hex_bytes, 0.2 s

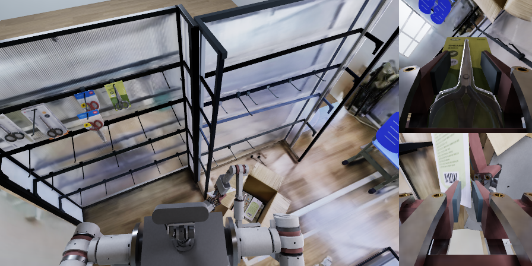R 110 1346 463, -21 97 -8, 31 -2 -95, 14. L 158 1408 493, 79 0 62, -44 70 56, 40. Camera 1995, 1 82 57, 100 -1 0

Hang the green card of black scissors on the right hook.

800800800800800800FFF82881F7EE7F77FF7E8FFF
